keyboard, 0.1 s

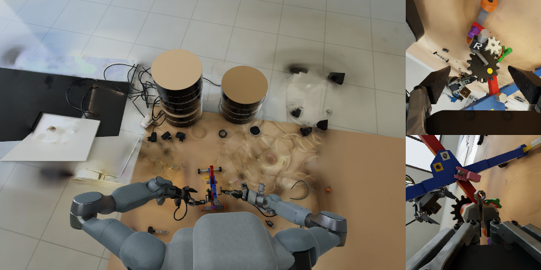R 108 1390 240, -92 29 26, 36 89 29, 7. L -25 1362 198, 75 66 -6, -35 48 80, 86. Camera 1517, 0 92 40, 100 0 0

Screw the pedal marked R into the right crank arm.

R> x7 L> d2 r2 w4 i2 e3 j2
